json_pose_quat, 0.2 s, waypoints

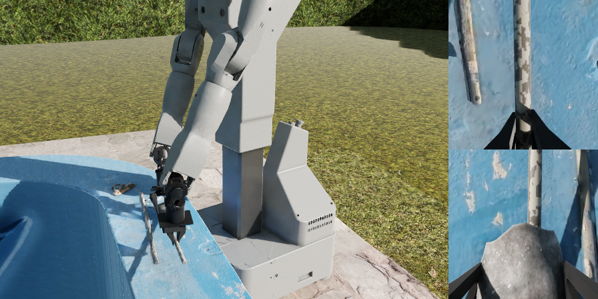R 327 -19 36, 21 54 -81, 94 -35 1, 70. L 437 234 69, -7 -18 -98, -93 36 1, 13. Base. Camera 1107 1472 884, -53 -77 -34, -82 57 0
{"right": {"position": [0.327, -0.019, 0.036], "rotation": [0.171, -0.782, -0.544, -0.253], "gripper": 0.070}, "left": {"position": [0.437, 0.234, 0.069], "rotation": [0.081, 0.562, -0.821, 0.052], "gripper": 0.013}, "base": [0.000, 0.000, 0.000]}

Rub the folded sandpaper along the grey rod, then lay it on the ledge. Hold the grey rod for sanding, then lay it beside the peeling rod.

{"right": {"position": [0.321, -0.027, 0.031], "rotation": [0.169, -0.787, -0.542, -0.241], "gripper": 0.064}, "left": {"position": [0.436, 0.236, 0.067], "rotation": [0.081, 0.566, -0.819, 0.052], "gripper": 0.000}, "base": [-0.001, 0.000, 0.000]}
